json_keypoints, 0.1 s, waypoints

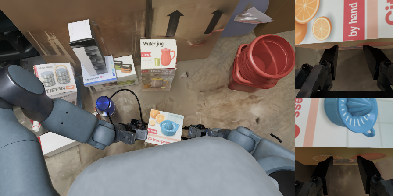R 208 -179 101, 32 54 -78, 92 -37 13, 36. L 262 -26 99, 9 -58 -81, -87 35 -35, 36. Camera 95 7 1180, 27 -6 -96, -21 -98 0
{"right": {"points": [168.8, -243.3, 194.0, 181.7, -168.4, 97.0, 233.7, -189.0, 104.4]}, "left": {"points": [251.2, 42.7, 196.5, 237.8, -16.5, 89.2, 287.0, -36.2, 108.8]}}

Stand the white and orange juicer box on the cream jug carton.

{"right": {"points": [194.4, -241.0, 202.6, 203.9, -163.0, 107.7, 256.4, -180.0, 115.4]}, "left": {"points": [250.5, 32.7, 206.7, 240.0, -30.0, 101.1, 289.5, -46.3, 120.5]}}
